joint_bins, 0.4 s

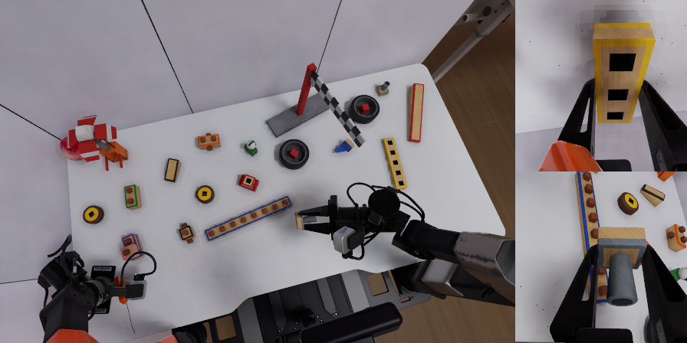R joints 38 89 -26 -45 33 -49, 222 -35 142, 26 92 -31, 83 -5 56, 31. L joints 32 93 -47 30 8 140, 198 486 29, 6 25 -97, -96 27 1, 31. Camera 177 86 823, 27 -7 -96, -26 -97 0

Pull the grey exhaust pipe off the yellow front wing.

128 128 128 128 128 128 0 127 130 129 126 128 128 147
